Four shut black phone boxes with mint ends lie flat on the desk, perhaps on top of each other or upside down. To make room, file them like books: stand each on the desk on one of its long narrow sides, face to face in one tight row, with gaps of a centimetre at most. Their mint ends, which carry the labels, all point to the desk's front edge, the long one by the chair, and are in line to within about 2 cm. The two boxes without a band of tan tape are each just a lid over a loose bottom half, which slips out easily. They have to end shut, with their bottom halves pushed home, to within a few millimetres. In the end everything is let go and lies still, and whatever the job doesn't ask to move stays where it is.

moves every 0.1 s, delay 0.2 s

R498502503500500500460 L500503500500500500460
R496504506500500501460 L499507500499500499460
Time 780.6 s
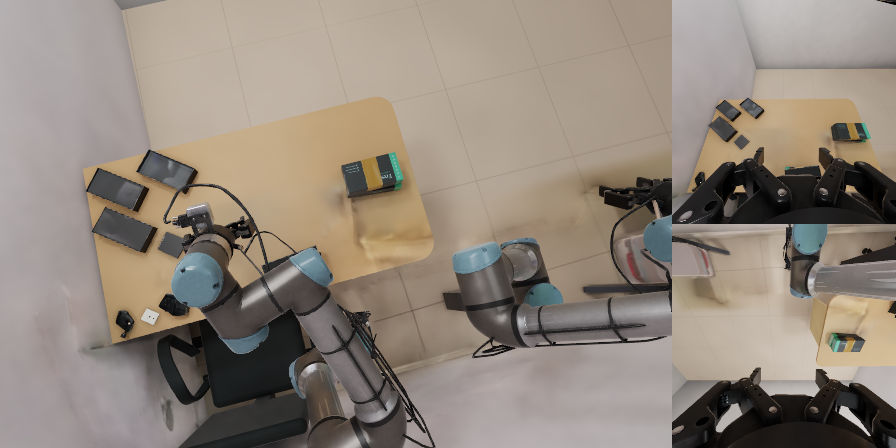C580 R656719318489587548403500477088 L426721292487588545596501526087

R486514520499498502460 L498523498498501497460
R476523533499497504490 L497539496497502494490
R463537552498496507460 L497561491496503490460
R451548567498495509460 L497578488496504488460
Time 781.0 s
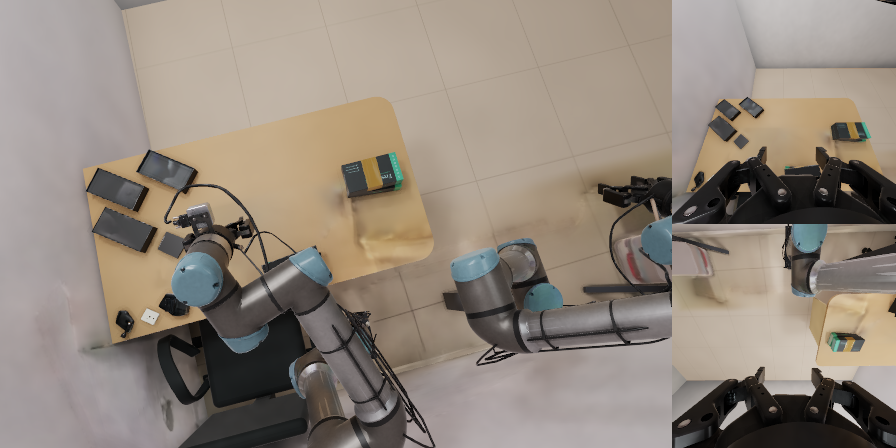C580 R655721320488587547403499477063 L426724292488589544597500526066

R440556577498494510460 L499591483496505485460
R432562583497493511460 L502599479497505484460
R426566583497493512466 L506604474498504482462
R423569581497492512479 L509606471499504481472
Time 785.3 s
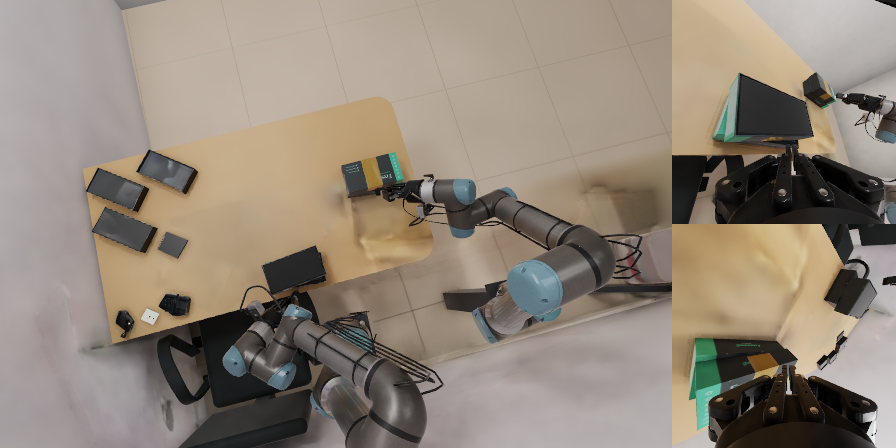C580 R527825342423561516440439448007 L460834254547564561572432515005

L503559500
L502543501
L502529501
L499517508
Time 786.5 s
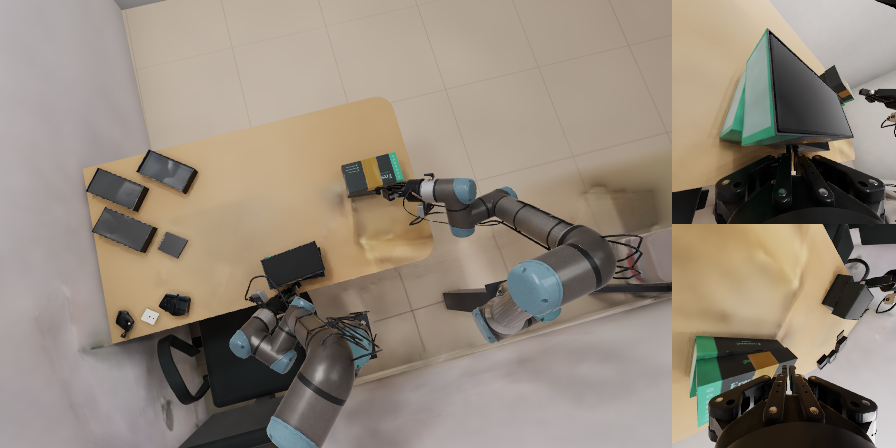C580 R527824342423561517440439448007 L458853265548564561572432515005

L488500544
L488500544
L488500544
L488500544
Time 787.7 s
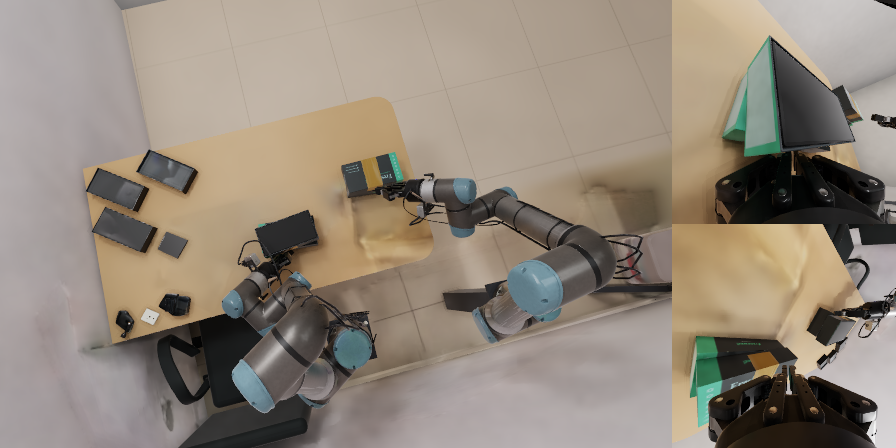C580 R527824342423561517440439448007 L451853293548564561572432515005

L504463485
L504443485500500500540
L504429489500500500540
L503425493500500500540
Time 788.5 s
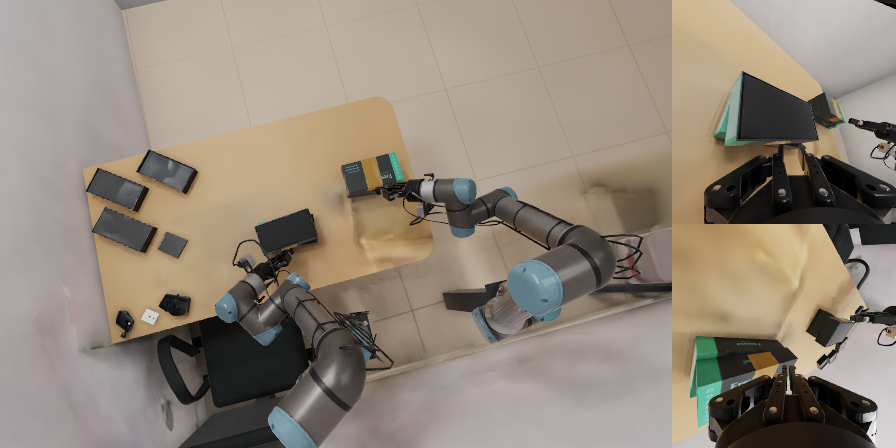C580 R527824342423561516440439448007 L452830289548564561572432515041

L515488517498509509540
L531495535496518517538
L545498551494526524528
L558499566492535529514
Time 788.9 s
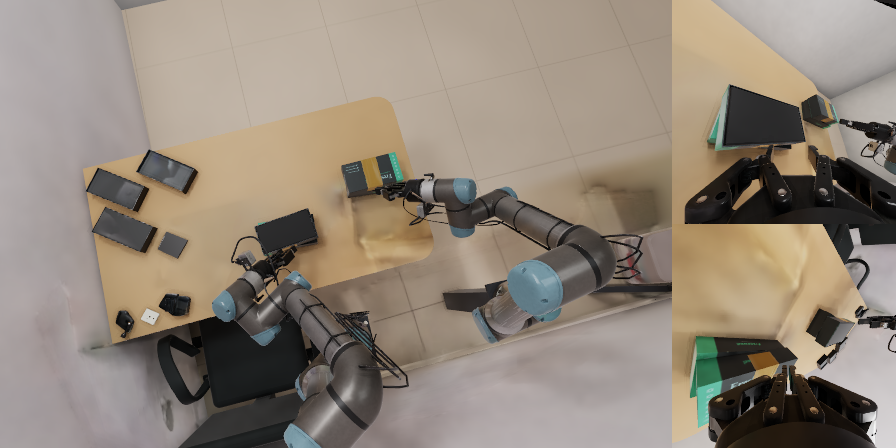C580 R527824342423561516440439448007 L454824292548566558575435512073

L567500576491542531500
L573500582490547531500
L576500584489551530500
L578500586488553527500
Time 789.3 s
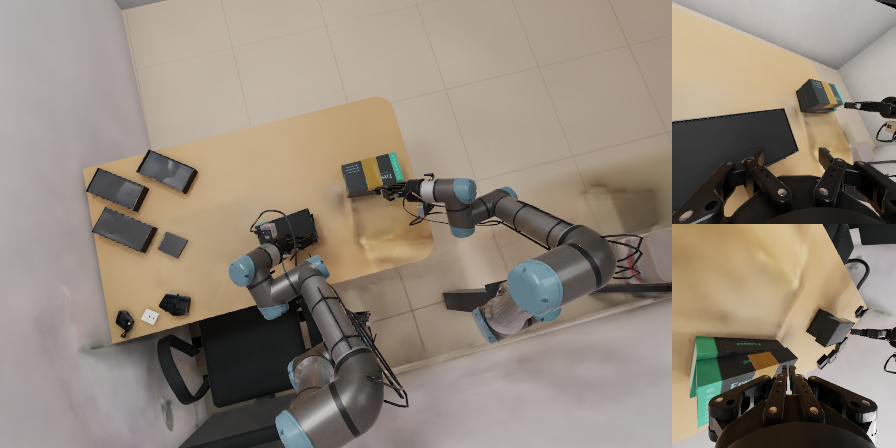C580 R527824342423561516440439448007 L468824307545581539589455491087

L578500586486555524500
L579500586485556520500
L579500586484557517500
L579500586482558513500
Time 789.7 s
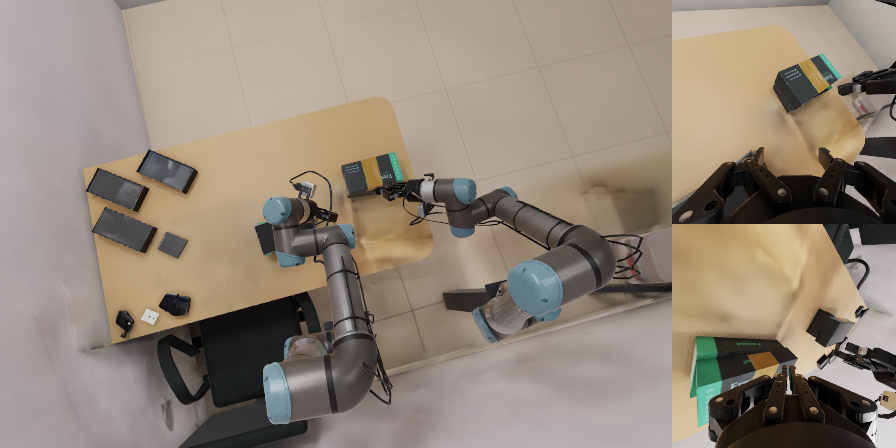C580 R527824342423561516440439448007 L487824328537592511585472455087

L579500585481558509500
L576501582480556505500
L574501579479554503500
L561501566482545500500
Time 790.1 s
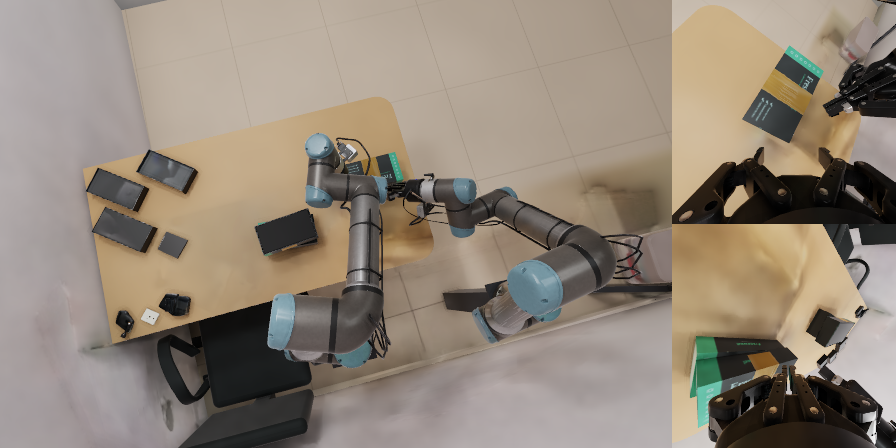C580 R527824342423561516440439448007 L506824348525595482558471424087

L550501553485536499500
L534501535489524499500
L521501521493515499500
L511503511496508500500
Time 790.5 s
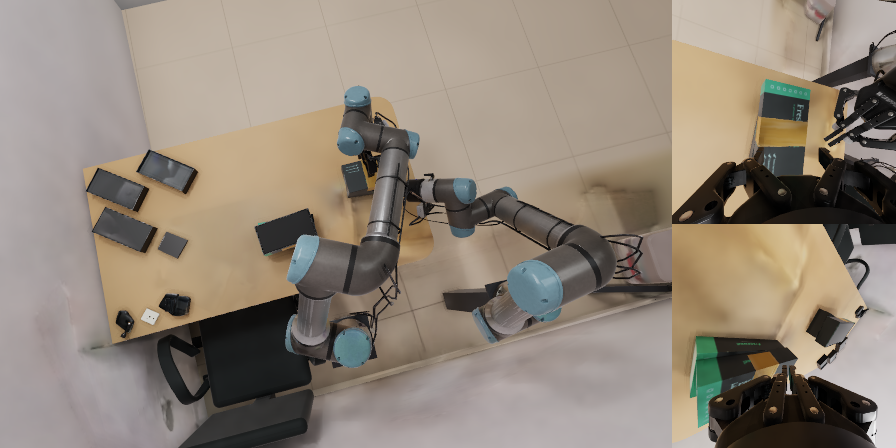C580 R527824342423561516440439448007 L520824364514591461529459414087

L505504505498504500500
L503504503
L501503501
L501502501
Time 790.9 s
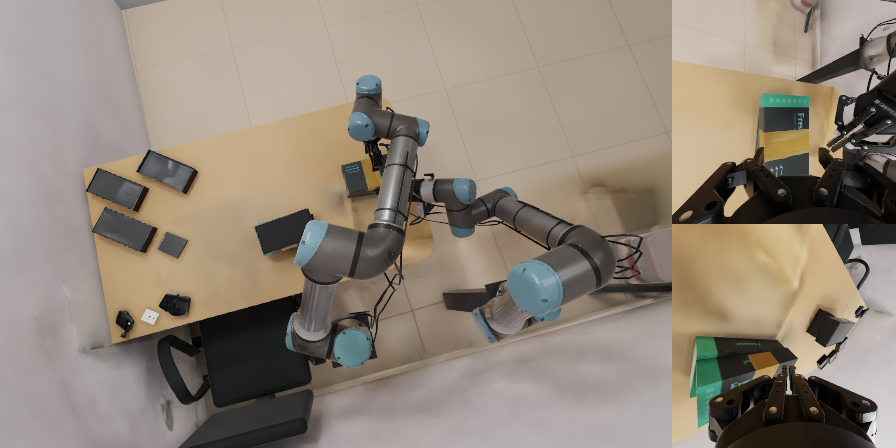C580 R527824342423561516440439448007 L523825366511590458523456413087

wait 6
R500504500 L500503500
R500507500 L500507500
R500519500 L500520500
R500530500 L499534500
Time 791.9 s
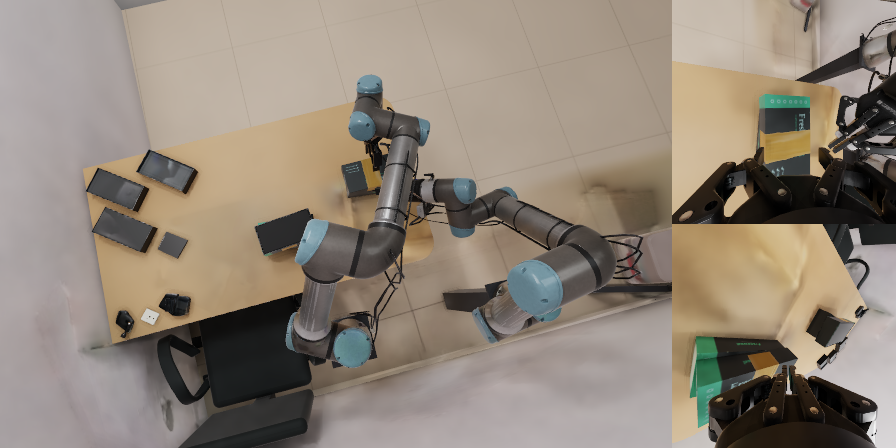C580 R527825342423561516440439448007 L523825366511590457523456413087

R500536500 L500540499
R500538500 L500542499
R499530505 L501533494
R497521510 L502523489
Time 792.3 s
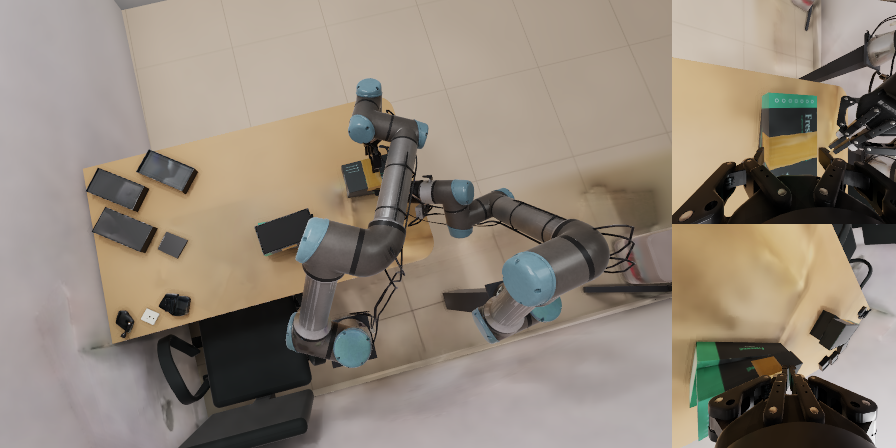C580 R527831342423561517440439448007 L523833367511590457523456413087

R497513511 L503514487
R497506513 L503507486
R498503510 L503502490
R499501507 L502500493
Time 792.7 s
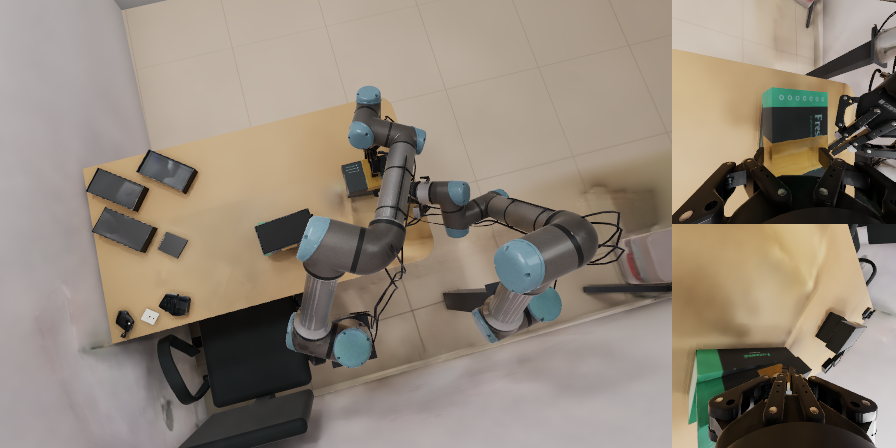C580 R527836344423561516441439448007 L524839364511590457523456413087

R499501504 L501499496
R500500504 L501499497
R501500503 L501498497
R501500503 L501498497
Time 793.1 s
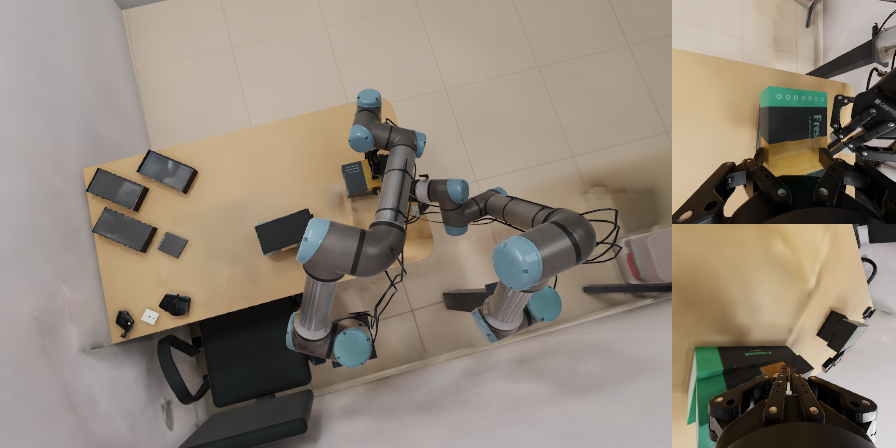C580 R526837345422561516441439448006 L524839363511590458523456413087

R501500503 L501498497
R501500503 L501498497
R501500503 L501498497
R501500503 L501499497
R501500503 L501499497
R501500503 L501499497
R501500503 L501499497
R501500502 L501496497
R502500501 L501493497
R502499500 L501486497
R502498500 L501479496
R501498504 L500472499
R499498509 L499468502
R497500515 L498466505
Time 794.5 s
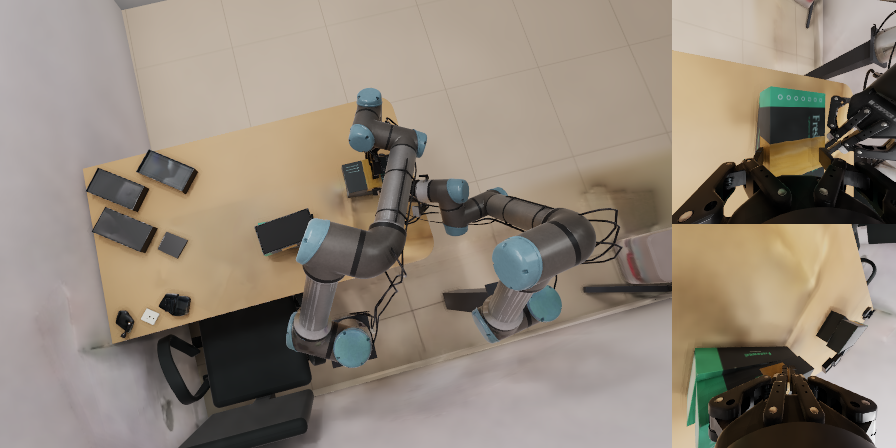C580 R526837345422561516441439448006 L524836363511590458523457413087

R496502521 L497465508
R496506523 L497468507
R496509523 L497472505
R497512518 L500476498
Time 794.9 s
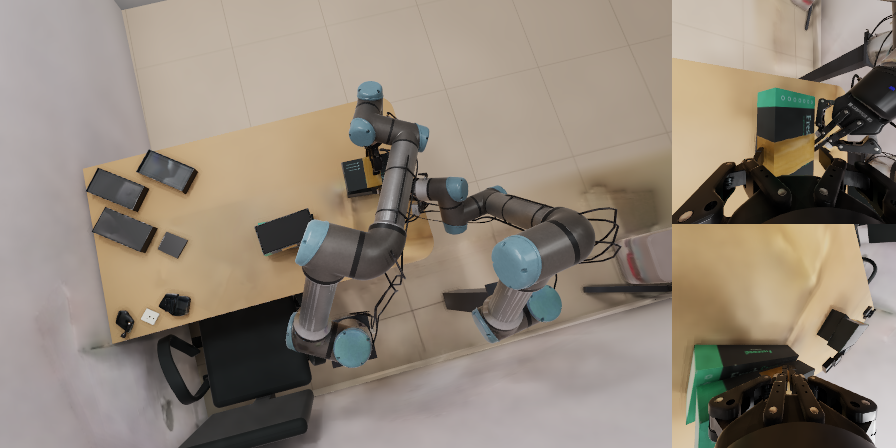C580 R525837347423561516441439448006 L524828365511590458523457413087

R498513512 L502479490
R500513506 L504481484
R502512502 L506482479
R504509494 L506487478500500500500
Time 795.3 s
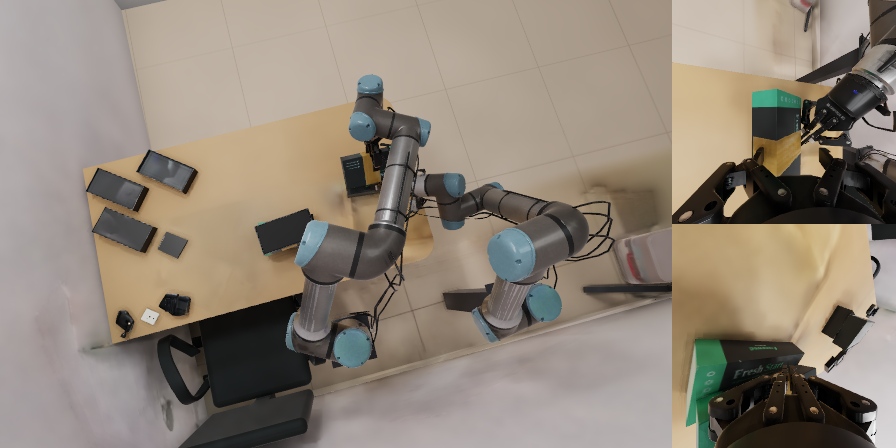C580 R524840351423561516441439448006 L523822365511590458523457413087

R506506487 L506490479501500500500
R509503478 L506493480502500501500
R510501470 L505495482503500501500
R510493466 L505496479505500502500
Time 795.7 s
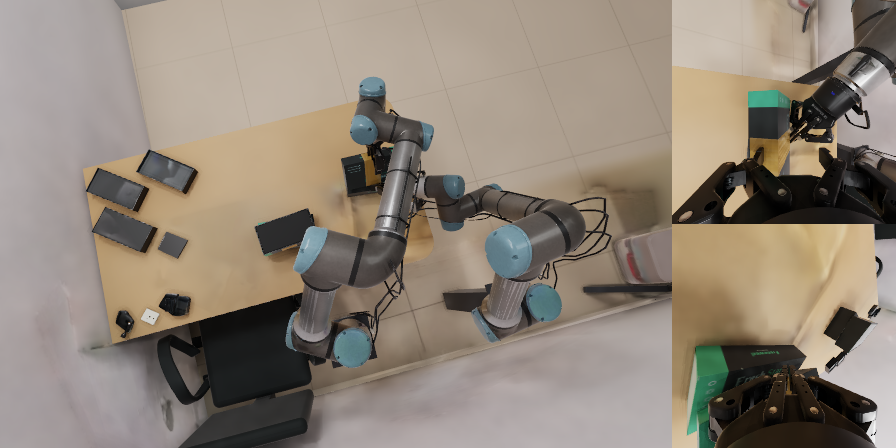C580 R525842349423561516441439448006 L525819361511590459523457412087

R510486464 L506497476508500502500
R509483468 L508499470509500503500
R508481471 L509500466511500503500
R507484478 L509502465512500503500
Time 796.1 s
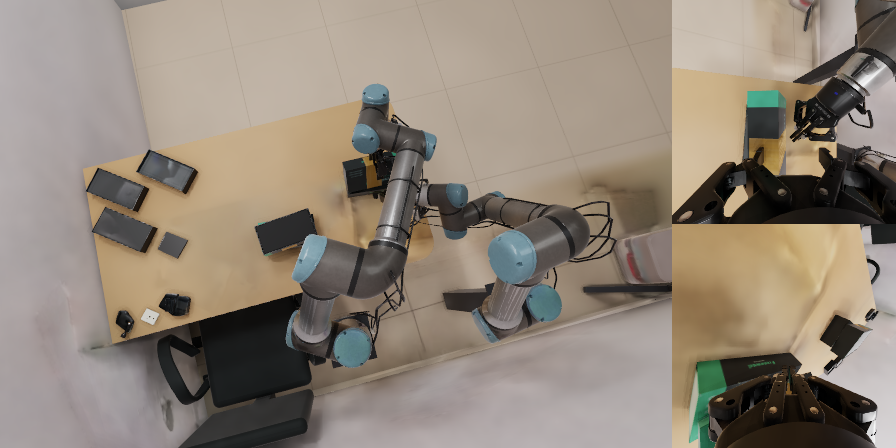C580 R528840341423561516441439448006 L526818356509592463523462410087

R505487483 L509504464514500504500
R504490487 L506501476513500503500
R503493490 L502498487512500503500
R502495493 L497497505515499504500
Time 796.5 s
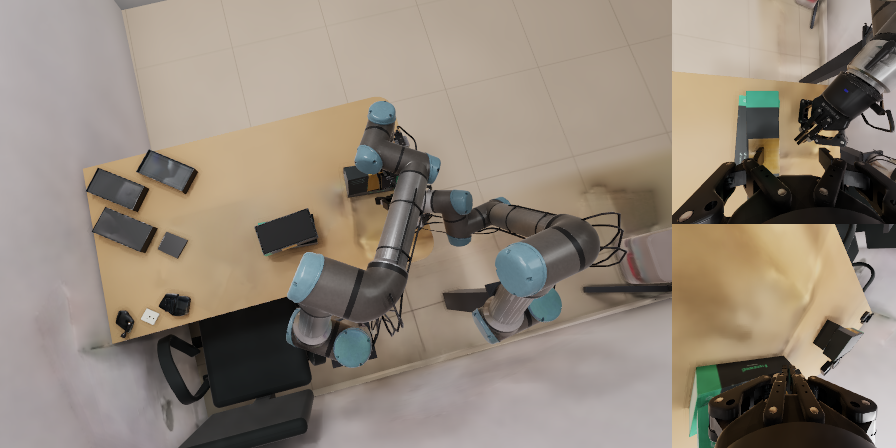C580 R529837336423561516441439448006 L528818348507596473524472407087

R502496495 L494496520519499505500
R501497497 L492500528521499506500
R501498498 L491504531521500506500
R501499498 L493504524516500505500
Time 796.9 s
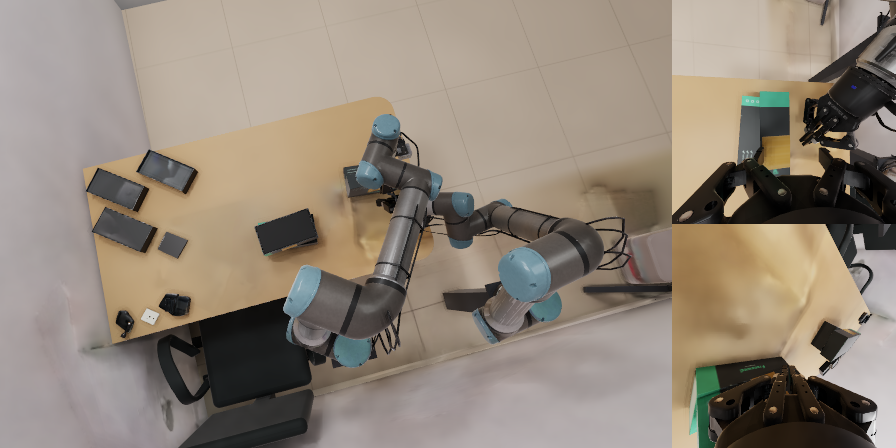C580 R529835334423561516441439448006 L528818349504599486525485404087

L495503516511500503500
L497502509506500502500
L498500504503500501500
hold
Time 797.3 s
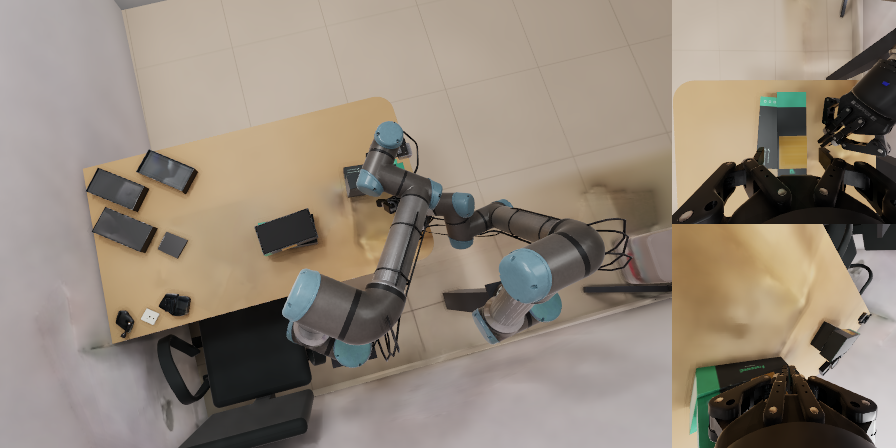C580 R529835334423561516441439448006 L526819355500600498525498403087

hold
hold
hold
hold
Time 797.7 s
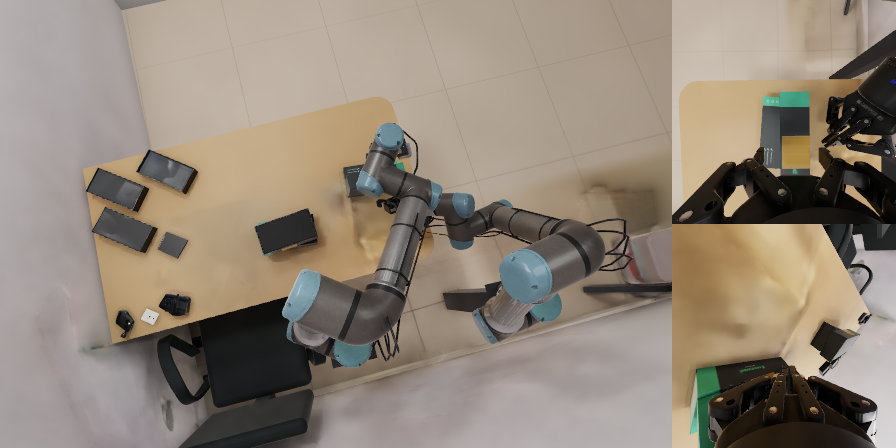C580 R530835334423561517440439448006 L526819356500600500525500403087

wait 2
L501504497500500500488
L502507494500501500488
L502518494500502500488
L502527495
L501529497500501499493
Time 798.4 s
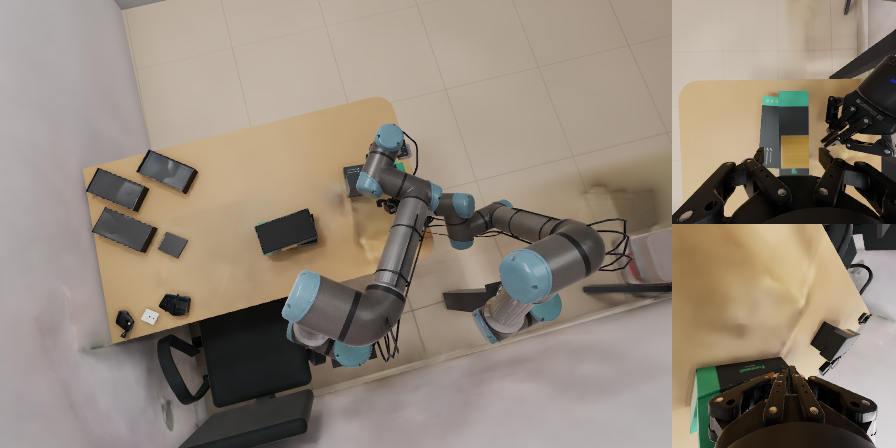C580 R530835334423561517440439448006 L526820355500600500525500403082

L501529498
L501521499500501500460
L500514499500500500460
L500508500500500500460
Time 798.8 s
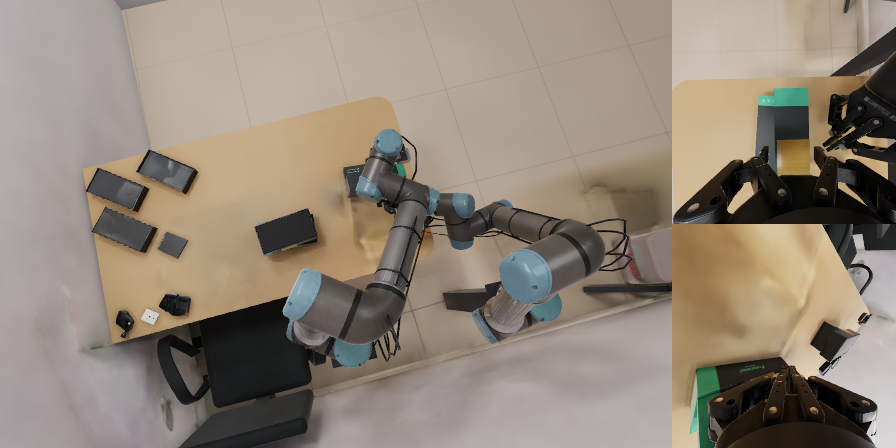C580 R530835334423561517440439448006 L526827354500600500524500403075

L500504500
L500500500500500500460
L500498500500500500460
L500487500500500500460
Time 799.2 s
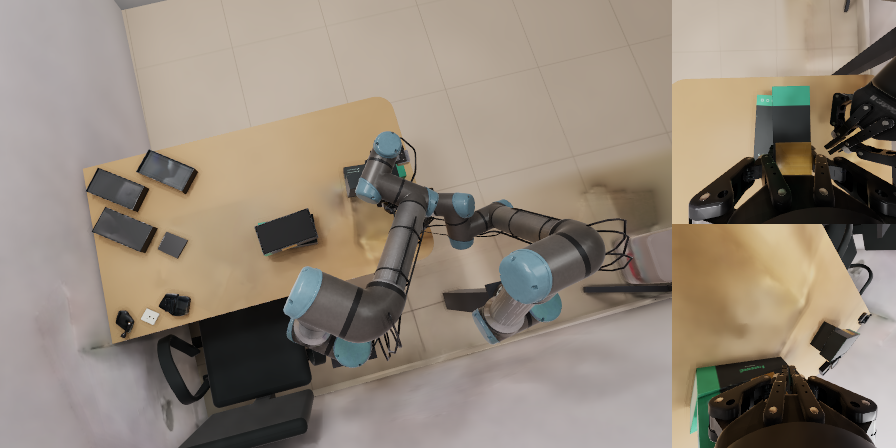C580 R530835334423561517440439448006 L526828354500600500524500403049

L500475500500500500460
L498474501500502500460
L496477503500504500490
L486485508500513500490
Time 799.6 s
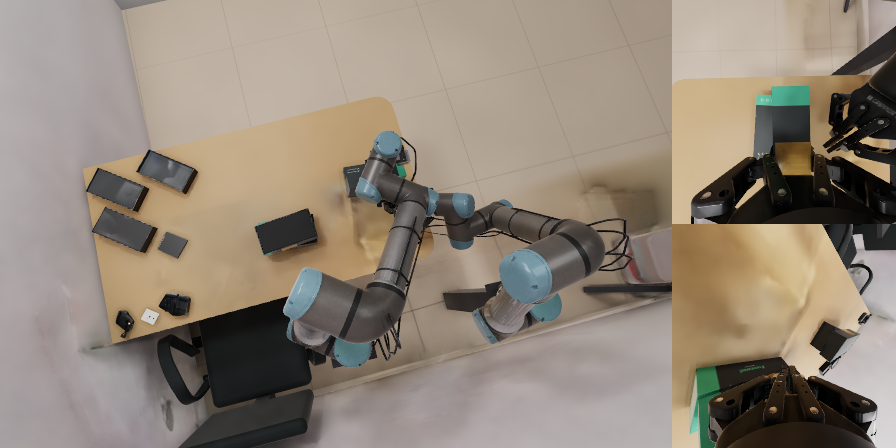C580 R530835334423561516440439448006 L526825354500600500524500403049

L475491513500522500490
L460494521500535500490
L448498527500545500490
R499500503 L439499531500553500490
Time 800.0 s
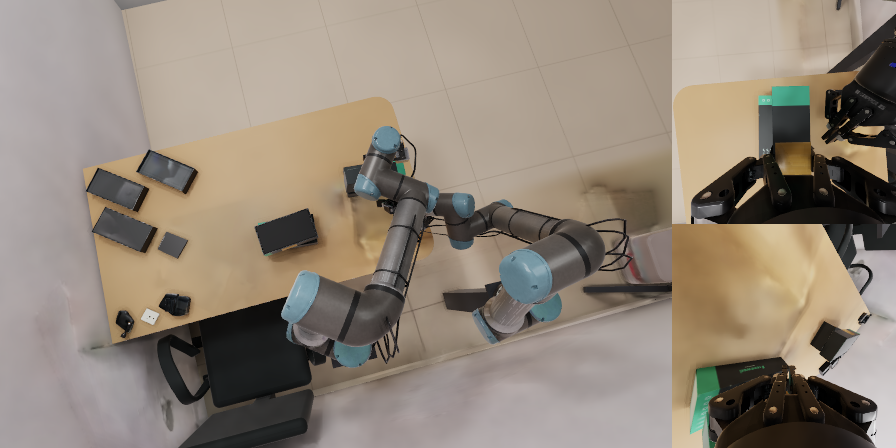C580 R530835334423561516440439448006 L523822356500600500511500401049

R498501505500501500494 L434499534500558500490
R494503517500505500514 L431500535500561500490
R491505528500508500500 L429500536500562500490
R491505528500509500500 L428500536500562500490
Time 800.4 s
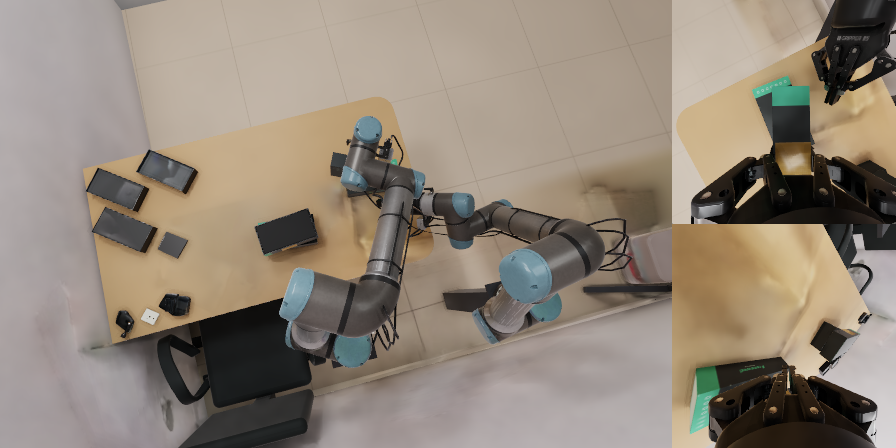C580 R529835335423561517440439448006 L508821363500600500467500405049

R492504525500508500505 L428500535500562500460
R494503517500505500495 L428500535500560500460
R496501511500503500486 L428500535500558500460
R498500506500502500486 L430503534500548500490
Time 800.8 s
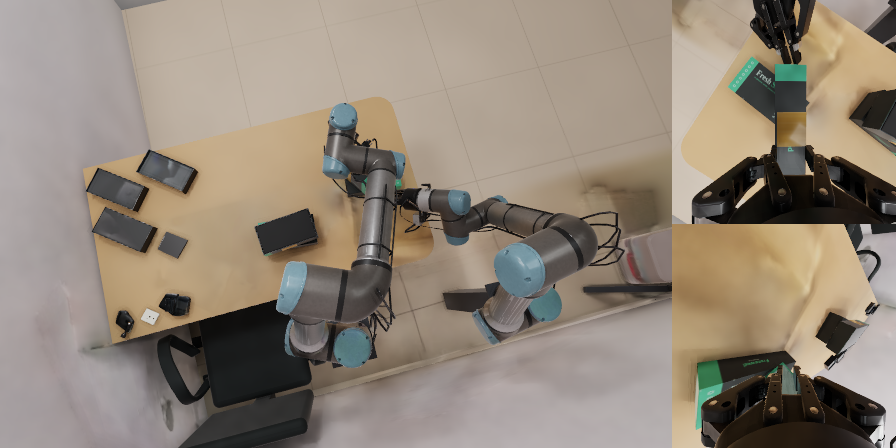C580 R527837341424561522437439452020 L492821372500600500425500434048

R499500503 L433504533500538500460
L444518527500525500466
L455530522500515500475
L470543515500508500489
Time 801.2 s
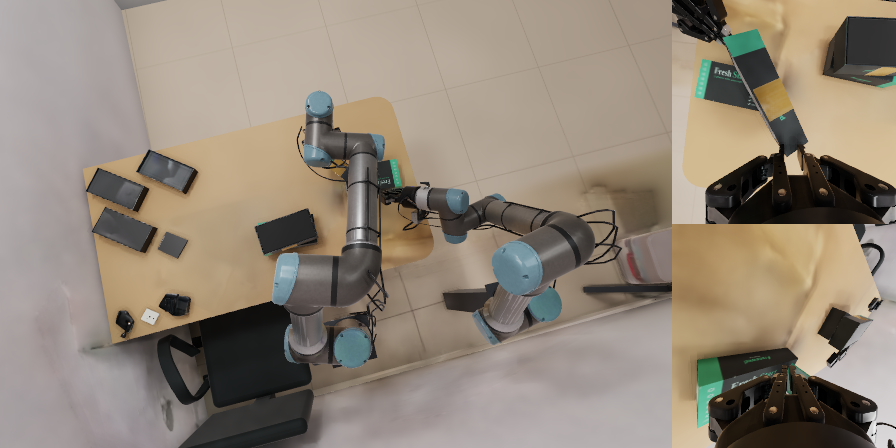C580 R527837342425561523436439453007 L476822381500600500405500467010

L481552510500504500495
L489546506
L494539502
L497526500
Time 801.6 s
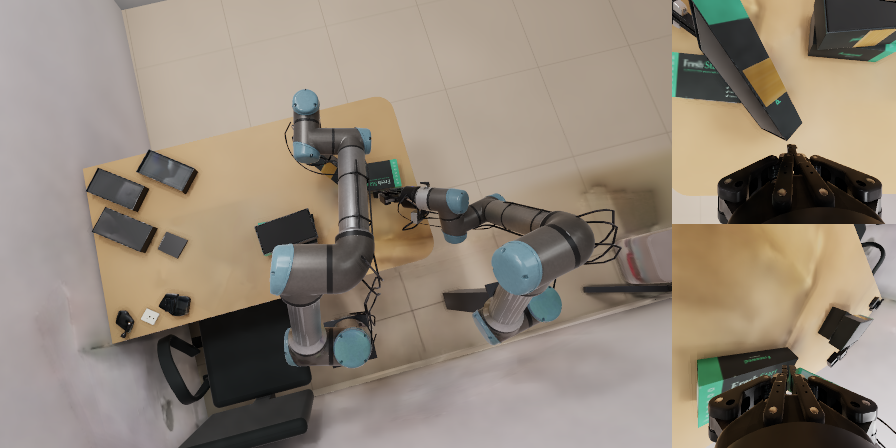C580 R527837342425561523436439454007 L469832384500600500403500474000

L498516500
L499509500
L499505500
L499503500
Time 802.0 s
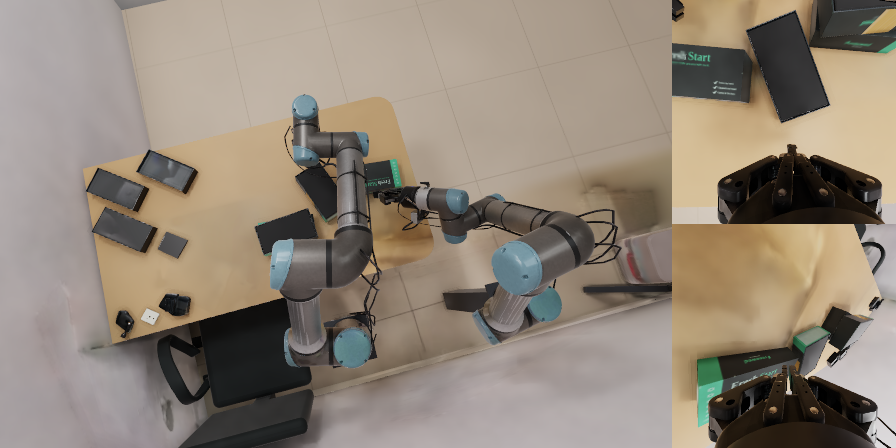C580 R527837342425561523436439454007 L468838385500600500403500474000

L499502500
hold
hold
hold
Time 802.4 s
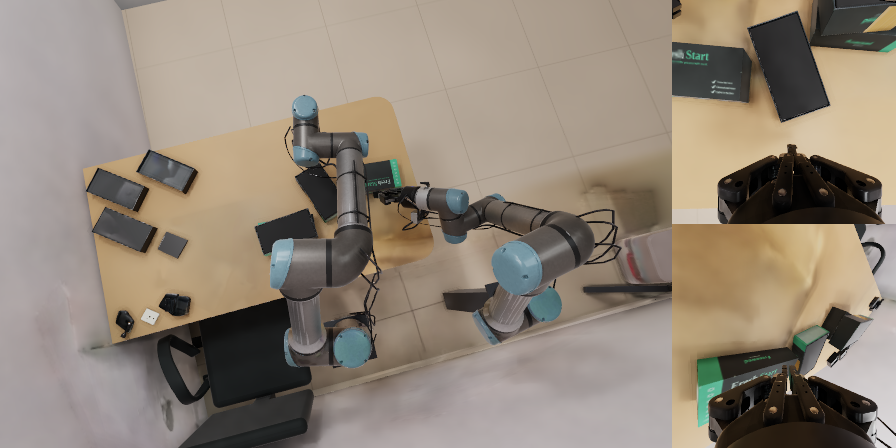C580 R527837342425561523436439454007 L468838385500600500403500474000

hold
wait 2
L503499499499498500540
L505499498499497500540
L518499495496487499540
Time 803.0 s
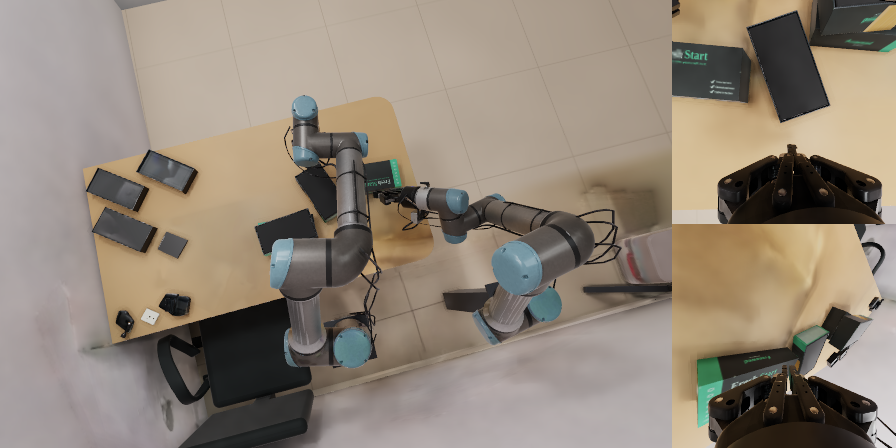C580 R527837342425561523436439454007 L468839385500600500403500474000

L531499491493478499540
L549498486489464500540
L564497481486454501540
L575497478483446503540
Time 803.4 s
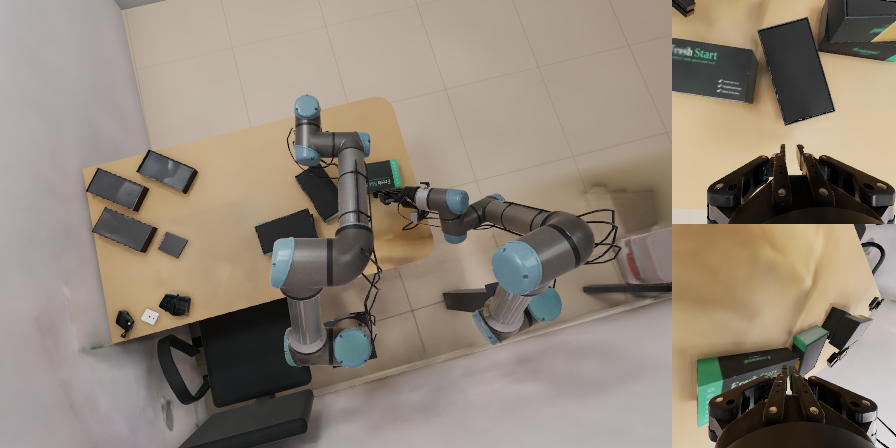C580 R527837342425561523436439454007 L472839383501600496407499463036

L582497476481441505540
L586497474480438508540
L588498473478437510534
L588498473478437513520
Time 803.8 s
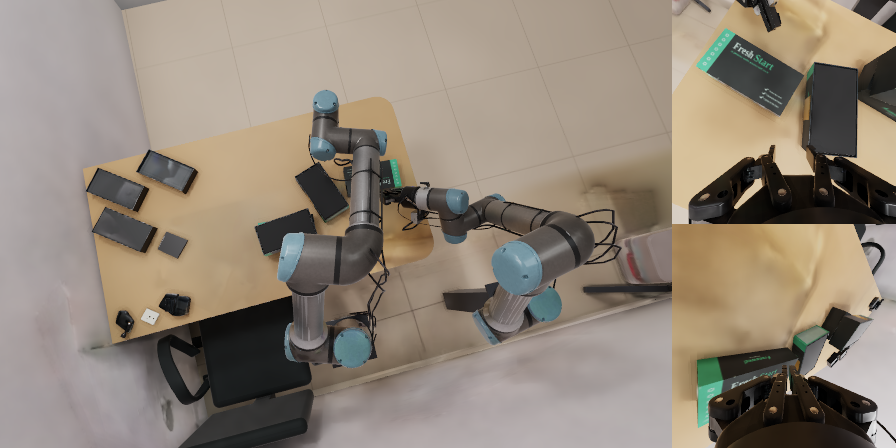C580 R527837342425561523436439454007 L490838377503598482433489426067

L588498473477438516510
L580498476479445516506
L572498478481451516500
L554498484485464513500
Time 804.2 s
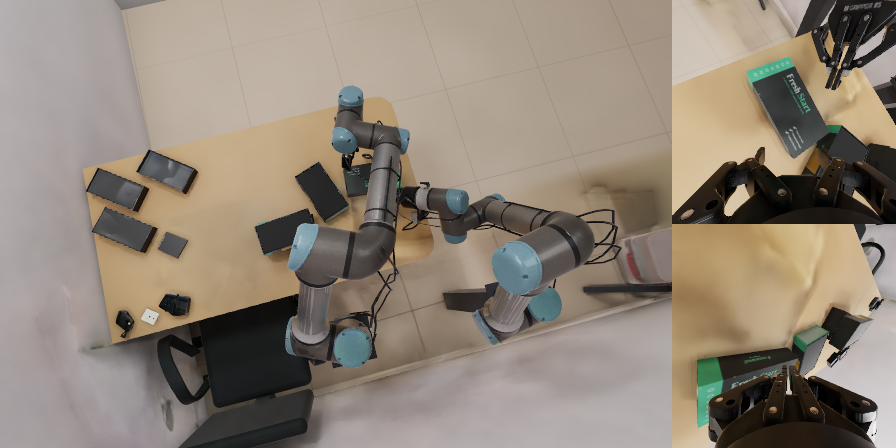C580 R527837342425561523436439454007 L511838370506594467480468407087

L538498488489475510500
L524499493493485506500
L514499496496492503500
L507499498498496502500
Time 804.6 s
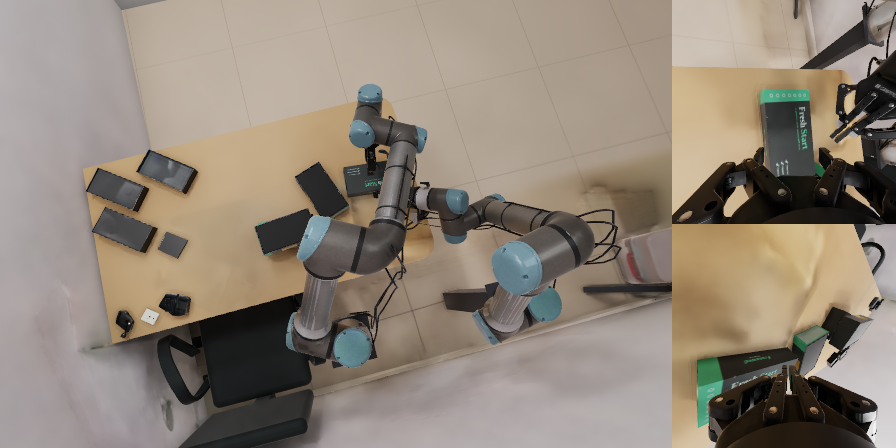C580 R527837342425561523436439454007 L523838366507590458511457410087

L504500499
L502500500
hold
hold
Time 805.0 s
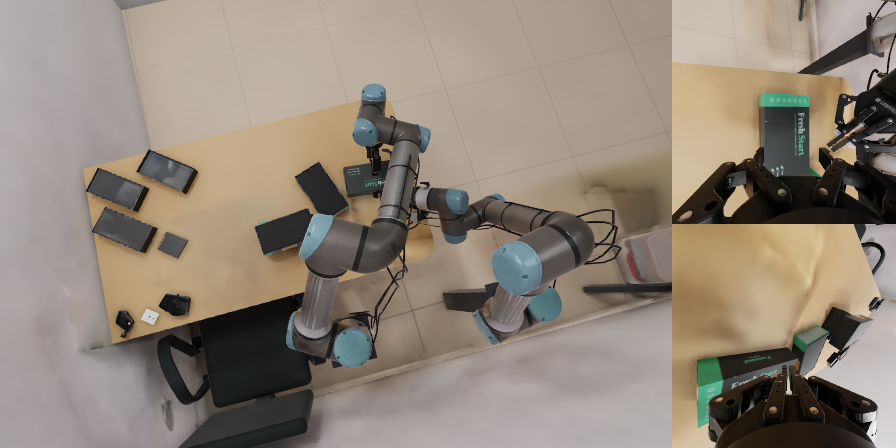C580 R527837342425561523436439454007 L525837366507590456515456412087

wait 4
R499503500 L500503500
R499506500 L500507499
R499519500 L500521499
R499532499 L500534499
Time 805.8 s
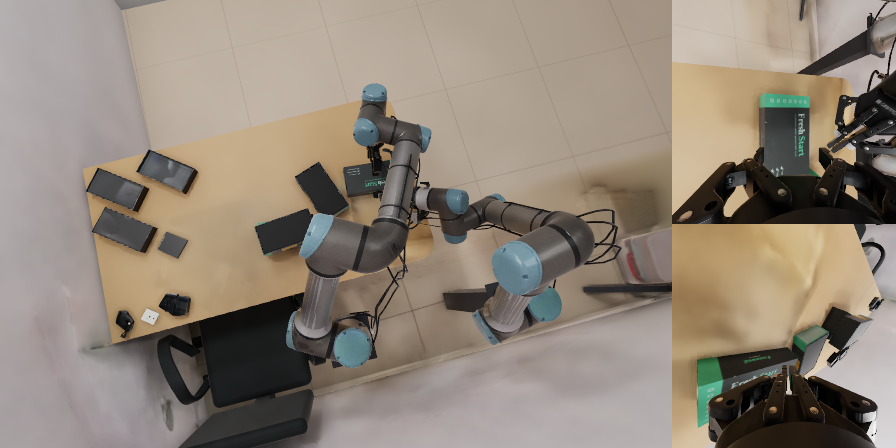C580 R527837342425561523436439453007 L525838366507590456515456412087

R499537499 L500540498
R500540499 L500543498
R499531504 L501533494
R498522508 L502524489
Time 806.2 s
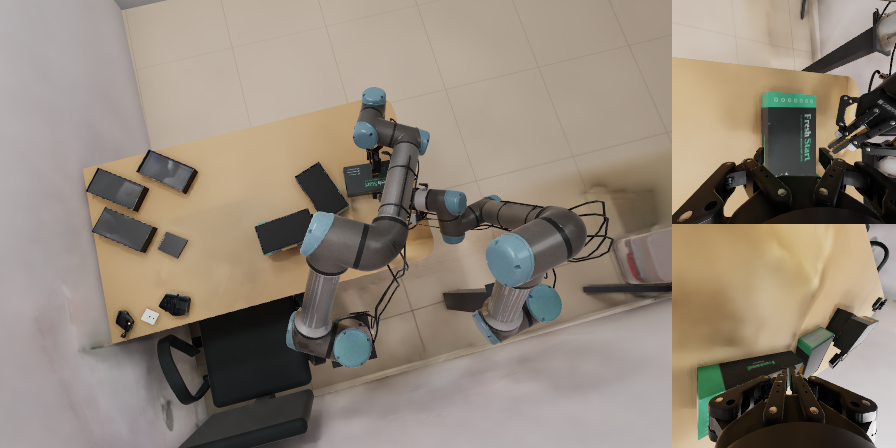C580 R527843343425561524436439453007 L525845366507590456515456412087

R498513511 L502514488
R498507512 L502508488
R499504508 L502500490
R499503504 L502494492
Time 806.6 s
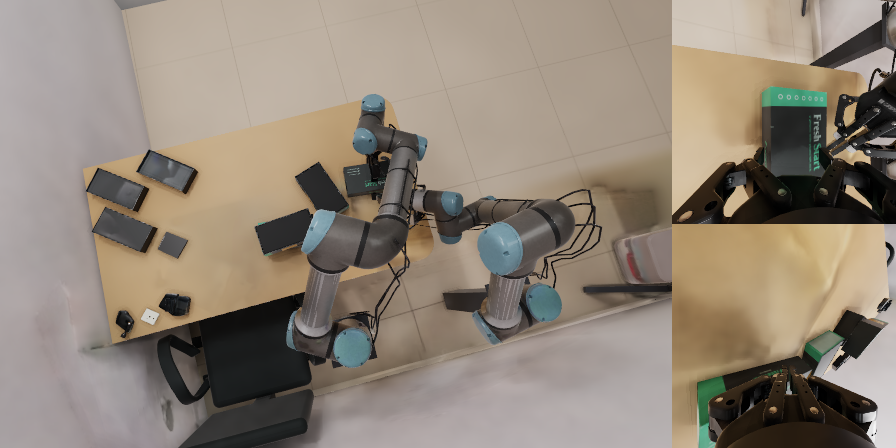C580 R526848344425561523436439453007 L525851364507590456515456412087

R500502501 L501487494
R500500500 L501481496
R499500505 L500475499
R499500510 L499470502
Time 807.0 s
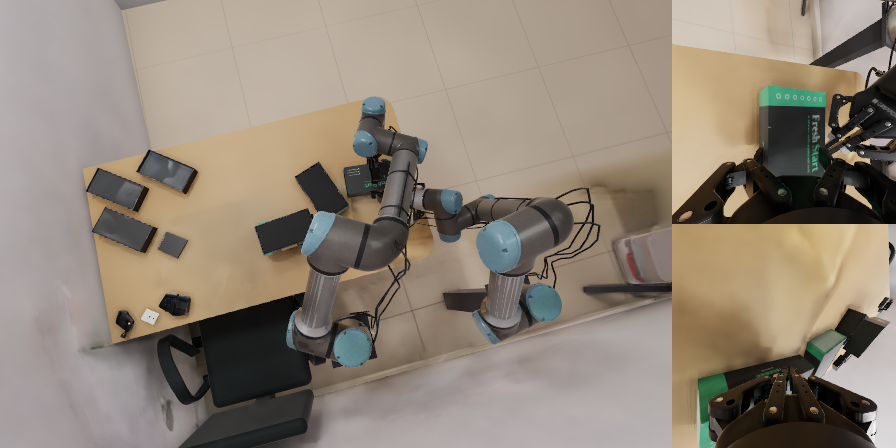C580 R526849345424561523436439453006 L525850363507590457515456411087

R498502516 L499467506
R497503522 L498467508
R497507524 L498470508
R497510525 L498473507
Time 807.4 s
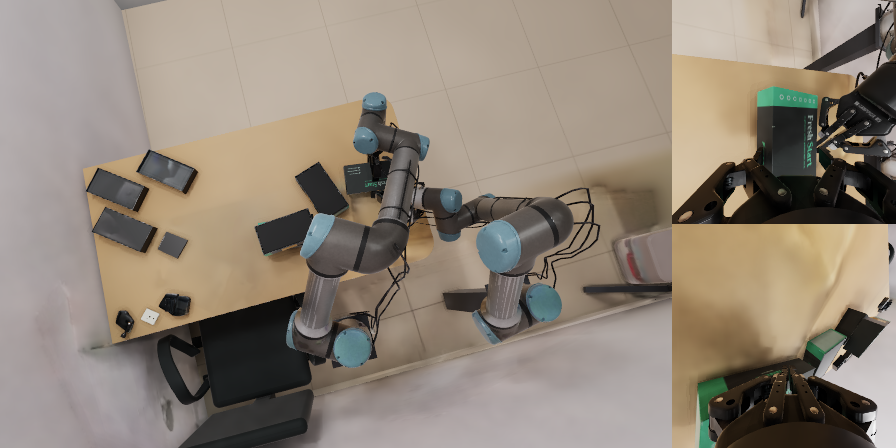C580 R526849346424561523436439454006 L525843364507590457515457411088

R498513519 L499477499
R499514513 L500479492
R500514507 L502482484
R501514503 L504484479
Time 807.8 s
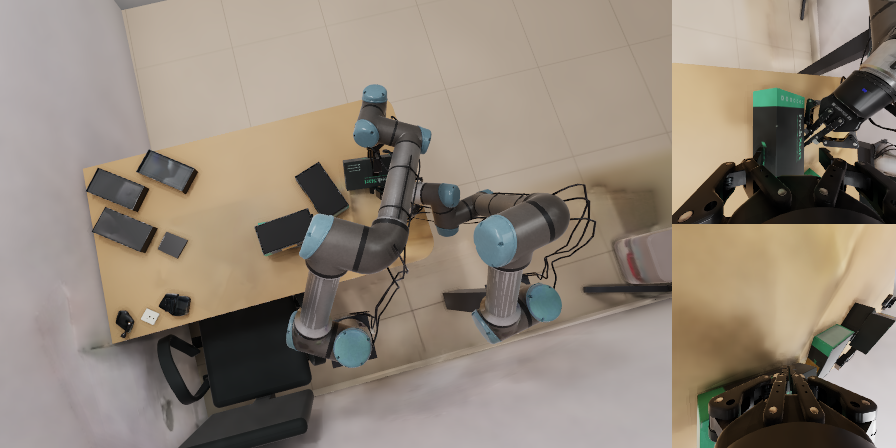C580 R525851351424561523436439454006 L525837366507590457515457411088

R503510494 L505488478500500500500
R504507487 L504491479501500500500
R506504478 L504494480502500500500
R507502470 L503495482503500500500
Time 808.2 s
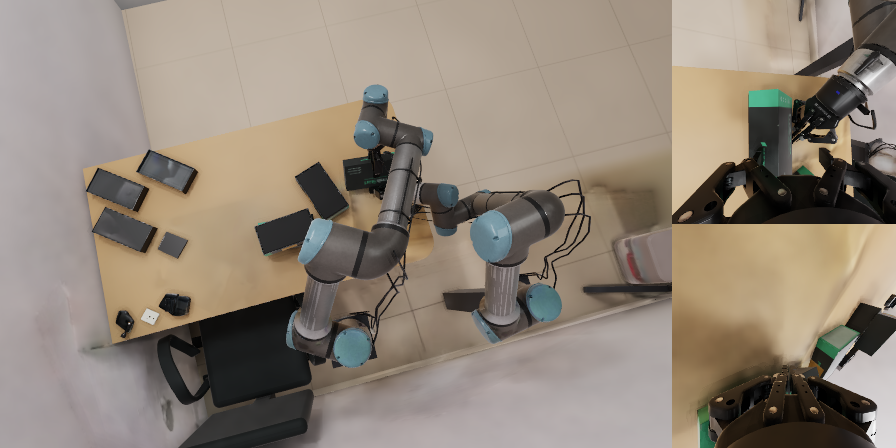C580 R525854351424561523436439453006 L525833362507590458515457411088

R507495464 L504496479505500501500
R507487462 L504497476508500501500
R506483466 L505499471510500502500
R505482470 L506501467511500502500
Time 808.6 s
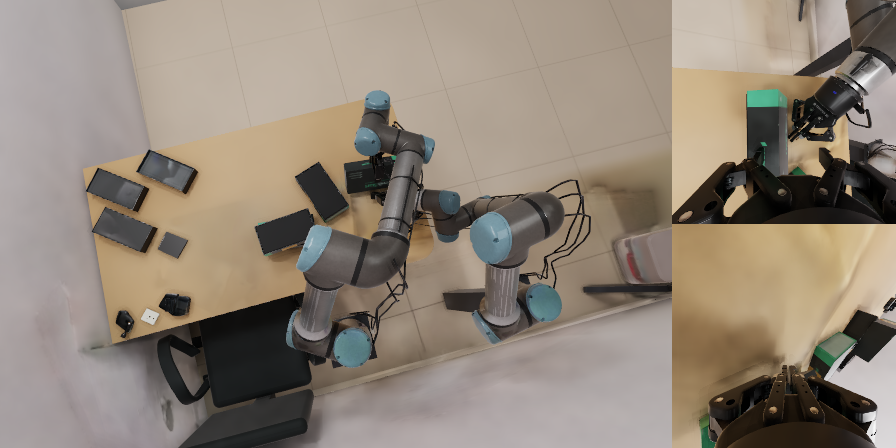C580 R527854344425561523436439454006 L526832357506592460515460410087

R504485477 L506503465513500502500
R503488482 L506504465514500502500
R502491487 L504500476513500502500
R502493490 L502496487511500502500
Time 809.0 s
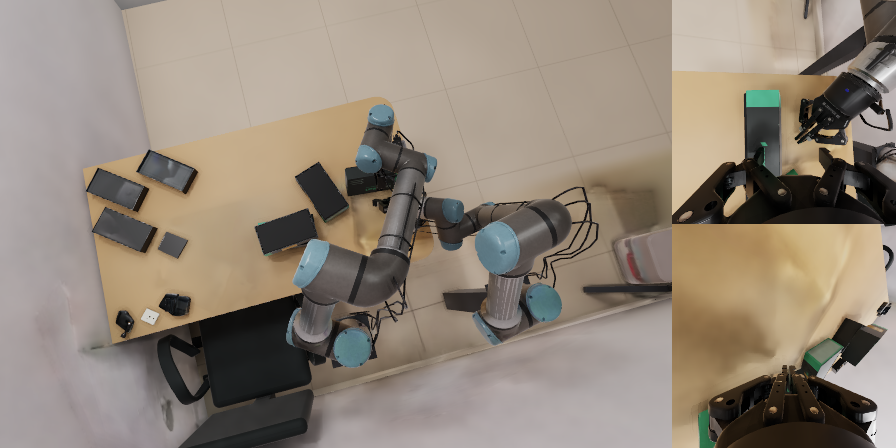C580 R528850337425561523436439454006 L528832350505595470515470406087

R501495492 L498494505515499503500
R501496494 L496493521519499504500
R500498496 L494498528521499504500
R500499497 L494503532522500504500
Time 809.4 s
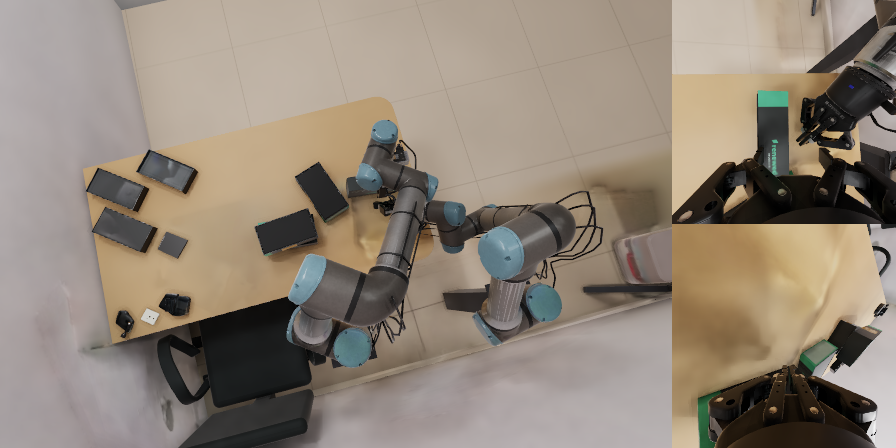C580 R528848335425561523436439454006 L528831348503598481516480403087

L495504524517500503500
L496503516512500502500
L498501509507500501500
L499500504503500501500
